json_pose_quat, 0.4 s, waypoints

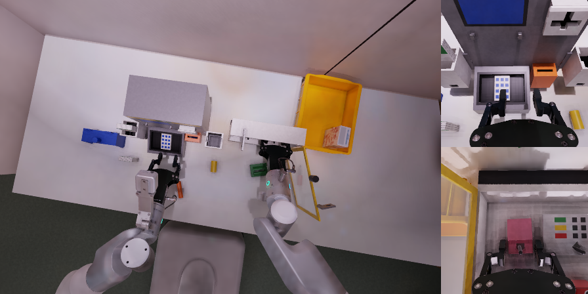R 683 -194 113, 76 0 -65, 0 100 0, 41. L 579 107 140, 85 0 -53, 0 -100 0, 37. Camera 605 -44 812, 5 1 -100, 14 -99 0
{"right": {"position": [0.683, -0.194, 0.113], "rotation": [0.421, 0.001, 0.907, 0.001], "gripper": 0.041}, "left": {"position": [0.579, 0.107, 0.140], "rotation": [0.000, 0.874, 0.000, 0.486], "gripper": 0.037}}

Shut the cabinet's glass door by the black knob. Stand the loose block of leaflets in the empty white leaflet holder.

{"right": {"position": [0.603, -0.193, 0.188], "rotation": [0.404, 0.154, 0.894, 0.114], "gripper": 0.040}, "left": {"position": [0.538, 0.226, 0.088], "rotation": [0.000, 0.832, 0.000, 0.555], "gripper": 0.062}}
